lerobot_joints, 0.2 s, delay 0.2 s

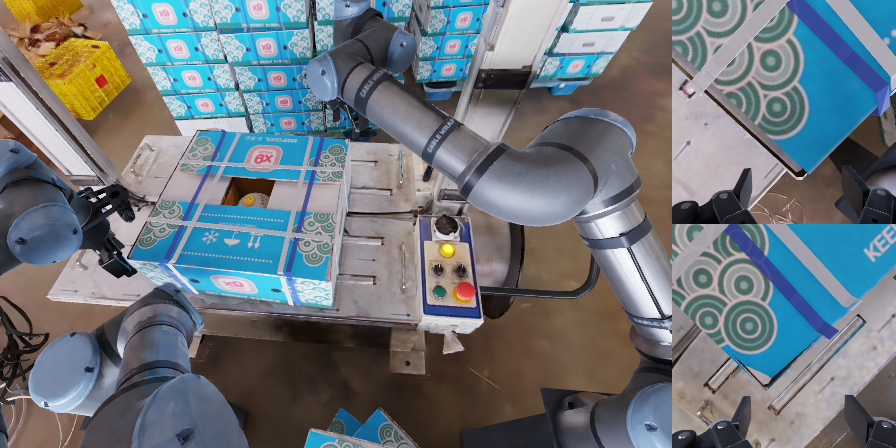R joints -43 -144 -31 -92 92 -87, 665 62 183, 1 5 -100, 72 69 4, 81. L joints -44 -43 -141 -85 88 93, 231 510 160, 4 -2 -100, -73 -68 -1, 78. Camera -78 1 789, 57 8 -82, 9 -100 -3
{"right_j1.pos": -42.9, "right_j2.pos": -144.3, "right_j3.pos": -31.1, "right_j4.pos": -92.5, "right_j5.pos": 91.6, "right_j6.pos": -86.6, "right_grip.pos": 92, "left_j1.pos": -43.7, "left_j2.pos": -43.3, "left_j3.pos": -141.2, "left_j4.pos": -84.8, "left_j5.pos": 87.9, "left_j6.pos": 93.1, "left_grip.pos": 89}

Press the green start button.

{"right_j1.pos": -43.0, "right_j2.pos": -144.1, "right_j3.pos": -31.3, "right_j4.pos": -92.6, "right_j5.pos": 91.6, "right_j6.pos": -86.7, "right_grip.pos": 92, "left_j1.pos": -44.6, "left_j2.pos": -44.4, "left_j3.pos": -141.1, "left_j4.pos": -83.1, "left_j5.pos": 88.0, "left_j6.pos": 92.2, "left_grip.pos": 89}
